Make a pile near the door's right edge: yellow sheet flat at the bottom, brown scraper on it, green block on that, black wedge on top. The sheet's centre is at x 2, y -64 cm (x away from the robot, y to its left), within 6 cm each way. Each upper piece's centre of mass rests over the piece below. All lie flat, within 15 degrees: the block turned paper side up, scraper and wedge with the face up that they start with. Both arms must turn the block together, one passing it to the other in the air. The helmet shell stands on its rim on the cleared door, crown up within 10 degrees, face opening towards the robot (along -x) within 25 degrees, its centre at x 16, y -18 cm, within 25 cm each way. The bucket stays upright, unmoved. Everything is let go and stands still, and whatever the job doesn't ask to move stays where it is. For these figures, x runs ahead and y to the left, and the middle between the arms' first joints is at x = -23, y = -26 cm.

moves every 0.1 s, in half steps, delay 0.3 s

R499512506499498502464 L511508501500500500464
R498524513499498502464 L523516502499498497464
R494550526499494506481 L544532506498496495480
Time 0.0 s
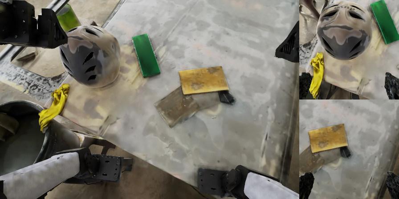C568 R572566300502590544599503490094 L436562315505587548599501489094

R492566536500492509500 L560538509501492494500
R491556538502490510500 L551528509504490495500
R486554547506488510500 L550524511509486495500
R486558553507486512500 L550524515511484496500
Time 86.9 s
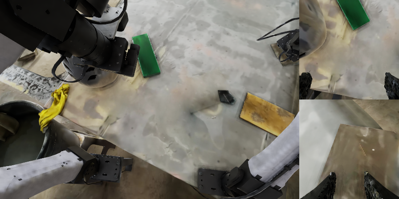C568 R640632359551569552550525417038 L475580311509593535597499476094

R505460507532496516500 L515510585510476498500
R507458508535496515500 L514516582512476499500
R507456508537494516500 L512518586512476499500
R508456506539494516500 L514524595512474499500
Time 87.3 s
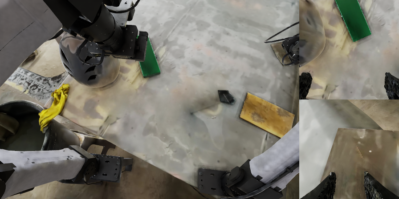C568 R642633357547566558545538419038 L479585322507593535599499485094

R508456506533494514500 L509520582509476500500
R510456507533494514500 L506526580509476500500
R507454508537494516500 L506528580511476501500
R506454505539492516500 L508538590511474501500
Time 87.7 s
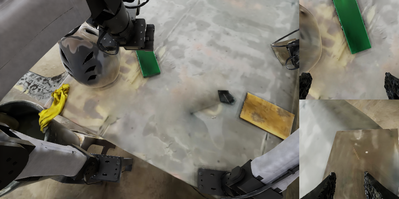C568 R644633355543563565540551424038 L482590332504593536600498493094

R506456505533492514500 L504534575511478501500
R507456503533492514500 L502538574511478501500
R506456505536490513500 L499540575511476501500
R505460503539490516500 L500552582511474501500
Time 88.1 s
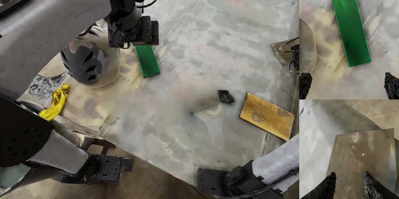C568 R646633354539558571533563430038 L484598341501593536600499502094

R505462503533490514500 L499544571508478502500
R507466503533488514500 L497548567508478502500
R506474501534488516500 L498548570511478501500
R504484497535486519500 L498558574513476502500
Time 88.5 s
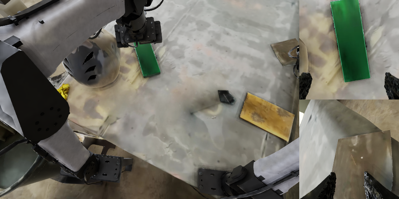C568 R649631352536551578527574439038 L486606348498593536599498510094

R509500486539484525500 L495566571510476503500
R512512484543480532500 L494566568510478503500
R512532479543476536500 L493542556511482501500
R509548476541472540500 L491520547511486501500
